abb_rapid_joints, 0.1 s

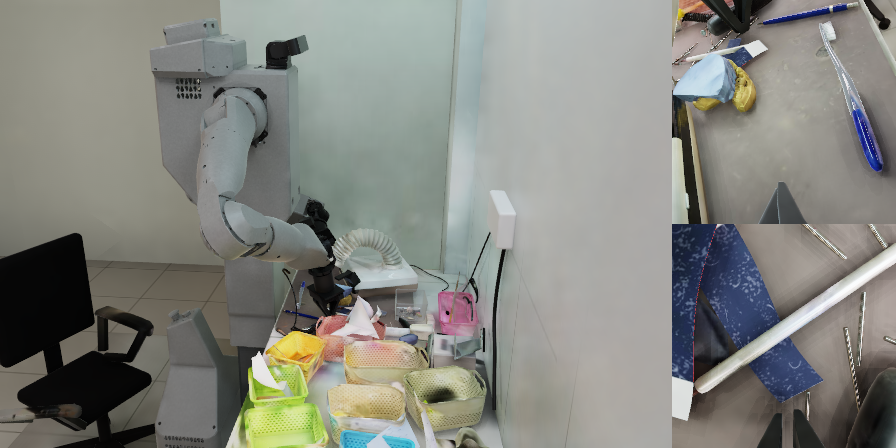R joints -32 -71 87 128 -82 -44 -40, 272 -223 19, 16 8 -98, 63 -78 4, 5. L joints -43 9 0 -124 -26 -27 72, 200 54 77, 13 -90 -42, -92 5 -38, 0. Camera 461 -1812 883, -10 93 -34, 99 11 0
T_ROB_R: MoveAbsJ [-32.2,-70.8,86.8,127.7,-82.0,-44.0,-40.4], vmax, fine, tool0;
T_ROB_R: g_MoveTo 5.1;
T_ROB_L: MoveAbsJ [-42.7,8.8,-0.3,-124.5,-25.7,-26.6,72.1], vmax, fine, tool0;
T_ROB_L: g_MoveTo 0.0;

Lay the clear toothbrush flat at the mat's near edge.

T_ROB_R: MoveAbsJ [-32.8,-72.5,86.2,130.2,-83.9,-44.8,-42.2], vmax, fine, tool0;
T_ROB_R: g_MoveTo 30.2;
